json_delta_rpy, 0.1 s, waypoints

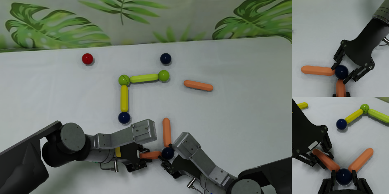R 313 -39 21, 60 51 -61, 65 -76 -1, 36. L 317 20 19, 1 -65 -76, -100 -2 0, 21. Camera 115 49 830, 42 -6 -91, -14 -99 0

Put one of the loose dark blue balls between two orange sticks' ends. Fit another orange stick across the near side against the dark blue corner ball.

{"right": {"position": {"x": 1.5, "y": -0.6, "z": 0.1}, "rotation": {"roll": -0.7, "pitch": -0.1, "yaw": -0.3}, "grip": 0.46}, "left": {"position": {"x": -0.6, "y": -3.2, "z": -1.1}, "rotation": {"roll": 0.1, "pitch": 0.0, "yaw": -0.4}, "grip": 0.27}}
